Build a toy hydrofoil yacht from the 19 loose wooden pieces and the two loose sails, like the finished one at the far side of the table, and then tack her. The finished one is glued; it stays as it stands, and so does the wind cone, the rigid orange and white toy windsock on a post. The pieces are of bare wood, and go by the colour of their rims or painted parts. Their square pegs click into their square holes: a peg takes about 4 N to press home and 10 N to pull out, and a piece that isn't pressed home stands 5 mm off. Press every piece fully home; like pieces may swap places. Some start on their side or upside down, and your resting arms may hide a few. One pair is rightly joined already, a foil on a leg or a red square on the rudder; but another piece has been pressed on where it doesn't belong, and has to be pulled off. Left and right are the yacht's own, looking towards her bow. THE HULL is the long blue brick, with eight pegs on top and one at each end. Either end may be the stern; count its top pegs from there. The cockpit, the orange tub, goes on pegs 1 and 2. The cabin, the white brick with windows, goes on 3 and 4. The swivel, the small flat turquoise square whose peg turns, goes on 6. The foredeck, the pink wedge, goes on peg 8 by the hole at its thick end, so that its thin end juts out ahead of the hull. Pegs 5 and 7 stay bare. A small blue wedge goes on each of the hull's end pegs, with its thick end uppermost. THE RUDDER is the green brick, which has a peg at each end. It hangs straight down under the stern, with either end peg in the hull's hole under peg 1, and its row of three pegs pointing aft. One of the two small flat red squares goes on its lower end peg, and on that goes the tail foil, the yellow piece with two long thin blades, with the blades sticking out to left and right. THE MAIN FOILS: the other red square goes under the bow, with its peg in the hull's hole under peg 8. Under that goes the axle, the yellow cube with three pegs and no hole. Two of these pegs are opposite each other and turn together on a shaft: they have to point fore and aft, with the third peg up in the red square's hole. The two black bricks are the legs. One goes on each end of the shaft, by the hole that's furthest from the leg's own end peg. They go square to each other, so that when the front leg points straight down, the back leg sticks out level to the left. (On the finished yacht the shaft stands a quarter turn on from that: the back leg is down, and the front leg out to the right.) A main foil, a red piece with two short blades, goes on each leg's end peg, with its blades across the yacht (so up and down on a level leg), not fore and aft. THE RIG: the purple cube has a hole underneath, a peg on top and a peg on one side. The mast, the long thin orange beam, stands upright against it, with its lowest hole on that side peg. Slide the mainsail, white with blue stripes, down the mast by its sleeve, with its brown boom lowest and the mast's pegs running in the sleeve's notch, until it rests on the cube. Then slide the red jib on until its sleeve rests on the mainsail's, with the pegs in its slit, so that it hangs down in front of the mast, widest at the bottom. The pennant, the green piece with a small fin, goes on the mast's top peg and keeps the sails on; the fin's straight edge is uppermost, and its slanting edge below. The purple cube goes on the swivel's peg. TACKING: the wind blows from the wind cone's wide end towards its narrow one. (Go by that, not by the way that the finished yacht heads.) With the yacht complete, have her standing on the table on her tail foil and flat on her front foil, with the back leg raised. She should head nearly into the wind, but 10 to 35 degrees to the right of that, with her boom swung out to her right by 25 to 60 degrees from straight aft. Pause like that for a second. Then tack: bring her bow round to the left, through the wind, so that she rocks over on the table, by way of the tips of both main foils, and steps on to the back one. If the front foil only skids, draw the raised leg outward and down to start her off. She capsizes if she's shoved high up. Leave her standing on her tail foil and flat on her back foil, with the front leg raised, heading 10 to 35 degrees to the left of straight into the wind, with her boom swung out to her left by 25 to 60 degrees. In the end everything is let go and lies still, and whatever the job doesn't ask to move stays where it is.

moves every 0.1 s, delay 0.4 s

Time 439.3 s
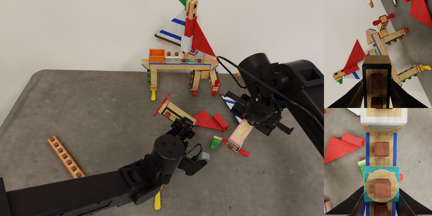C550 R566621343517592534576509436031 L522622344538518591464593497031

L493471473506501473490
L492474472505502474490
L492476472504503474490
L499484472503506475490
L506493472503509477490
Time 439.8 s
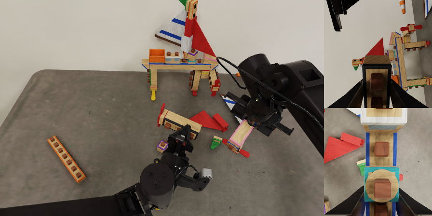C550 R566621343518592534576509436031 L521614331542497591497600505031

L516505483502510488490
L523510495502510497490
L526513501503509502490
L526515504503508504490
L525516506503507505490
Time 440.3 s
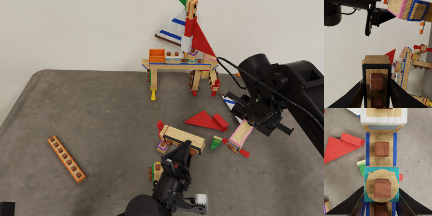C550 R566621343517592534576510436031 L525615319550483585523597506031

L519511506503505504490
L517510507503505504490
L515509508503504504490
L513509508502504503490
L510506507502503502490
